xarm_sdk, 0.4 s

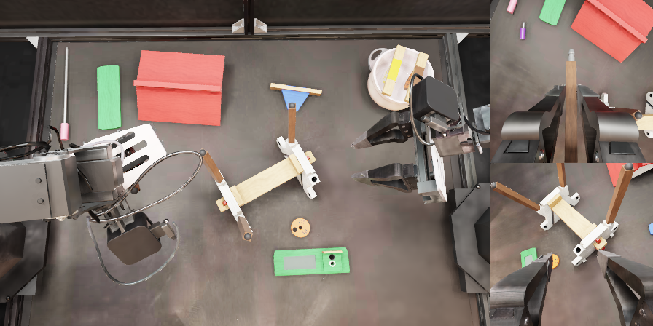R 116 -166 180, -5 82 -57, 95 -14 -29, 46. L 121 177 212, 31 7 -95, 46 -88 8, 11. Camera 4 -1 705, 20 1 -98, -1 -100 -1
right.set_servo_cartesian([116.4, -165.6, 179.8, -153.2, -50.2, 60.2])
right.set_gripper_position(669)
left.set_servo_cartesian([121.4, 177.3, 211.7, 175.0, -18.1, 29.2])
left.set_gripper_position(158)

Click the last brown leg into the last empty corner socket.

right.set_servo_cartesian([107.7, -201.4, 140.6, -150.0, -50.5, 55.2])
right.set_gripper_position(659)
left.set_servo_cartesian([115.9, 106.8, 234.6, 173.6, -5.0, 33.2])
left.set_gripper_position(0)
